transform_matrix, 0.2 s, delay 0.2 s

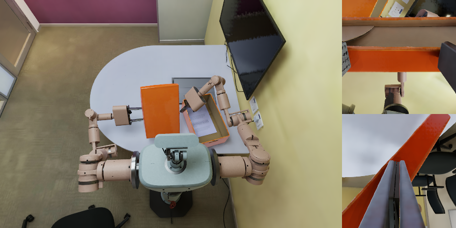R 466 -84 250, -27 62 -74, -93 -38 2, 0. L 447 214 253, 6 -100 0, 56 3 83, 81. Camera -176 35 1413, 47 -3 -88, -3 -100 1
right matrix: 0.268 -0.925 -0.270 0.466 -0.688 -0.379 0.618 -0.084 -0.674 0.020 -0.738 0.250; gripper: 0.000
left matrix: 0.825 0.562 0.056 0.447 0.045 0.033 -0.998 0.214 -0.563 0.827 0.002 0.253; gripper: 0.081

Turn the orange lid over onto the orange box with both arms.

right matrix: 0.287 -0.921 -0.265 0.474 -0.703 -0.390 0.594 -0.103 -0.650 0.016 -0.760 0.250
left matrix: 0.632 0.771 0.077 0.452 0.050 0.058 -0.997 0.180 -0.773 0.634 -0.002 0.252; gripper: 0.082
